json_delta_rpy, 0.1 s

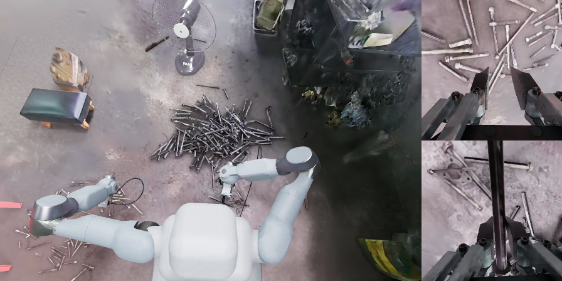R 291 -91 196, 0 0 -100, 18 98 0, 16. L 207 653 169, -2 45 -89, 0 89 45, 27. Camera 56 -19 1564, 36 2 -93, 4 -100 -1

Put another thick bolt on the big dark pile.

{"right": {"grip": 0.00}, "left": {"position": {"x": 0.2, "y": 0.0, "z": 1.0}, "rotation": {"roll": 0.0, "pitch": -0.3, "yaw": 0.1}, "grip": 0.28}}
